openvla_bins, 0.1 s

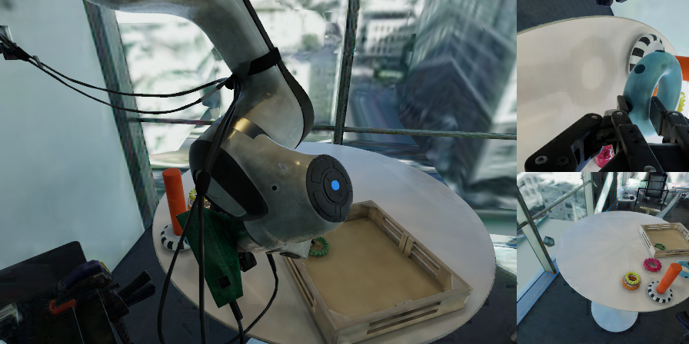R -80 134 573, -45 35 82, -44 -89 13, 27. Camera 495, -1 -88 -48

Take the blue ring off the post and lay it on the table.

128 134 131 128 128 128 36
